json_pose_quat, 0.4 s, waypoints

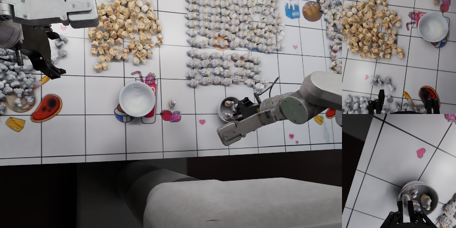R 222 -213 45, -1 0 -100, 90 44 -1, 10. L 339 264 137, 8 -42 -90, -98 -19 0, 69. Camera 149 199 707, 11 -30 -95, -2 -95 30
{"right": {"position": [0.222, -0.213, 0.045], "rotation": [0.003, -0.528, -0.849, 0.003], "gripper": 0.010}, "left": {"position": [0.339, 0.264, 0.137], "rotation": [0.139, 0.752, -0.623, 0.168], "gripper": 0.069}}

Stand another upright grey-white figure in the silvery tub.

{"right": {"position": [0.260, -0.334, 0.057], "rotation": [-0.004, -0.514, -0.858, 0.001], "gripper": 0.022}, "left": {"position": [0.339, 0.264, 0.136], "rotation": [0.138, 0.752, -0.622, 0.168], "gripper": 0.070}}
